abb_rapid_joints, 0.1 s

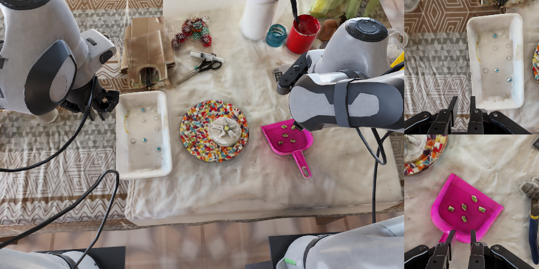R joints 11 -15 -14 -164 -8 148 -42, 351 -311 112, -1 -1 -100, 71 -71 0, 24. L joints -15 -26 0 -157 1 132 -15, 356 208 202, 1 1 -100, -2 -100 -1, 21. Camera -3 -2 863, 41 -5 -91, -6 -100 2
T_ROB_R: MoveAbsJ [11.0,-15.2,-14.4,-163.9,-8.2,148.0,-41.6], vmax, fine, tool0;
T_ROB_R: g_MoveTo 23.9;
T_ROB_L: MoveAbsJ [-15.1,-26.0,0.3,-157.4,0.8,131.7,-15.0], vmax, fine, tool0;
T_ROB_L: g_MoveTo 20.8;

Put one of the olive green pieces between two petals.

T_ROB_R: MoveAbsJ [11.9,-14.3,-15.3,-163.6,-7.1,149.4,-43.2], vmax, fine, tool0;
T_ROB_R: g_MoveTo 24.4;
T_ROB_L: MoveAbsJ [-14.9,-28.2,1.6,-158.4,1.3,129.6,-11.9], vmax, fine, tool0;
T_ROB_L: g_MoveTo 21.4;
